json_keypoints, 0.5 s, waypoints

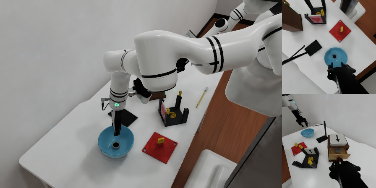R 371 -165 133, 49 52 -70, 73 -68 0, 12. L 395 298 143, 15 2 -99, -70 70 -9, 43. Camera 53 686 799, 37 -63 -68, -85 -52 1
{"right": {"points": [312.5, -227.4, 216.7, 359.4, -153.6, 133.0, 382.7, -175.4, 132.9]}, "left": {"points": [377.0, 295.4, 261.9, 372.8, 320.4, 140.4, 417.3, 276.0, 146.1]}}

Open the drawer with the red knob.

{"right": {"points": [288.8, -251.9, 216.5, 328.5, -172.1, 132.4, 365.0, -206.3, 132.1]}, "left": {"points": [377.0, 295.3, 261.8, 372.5, 320.7, 140.4, 417.5, 275.8, 146.1]}}
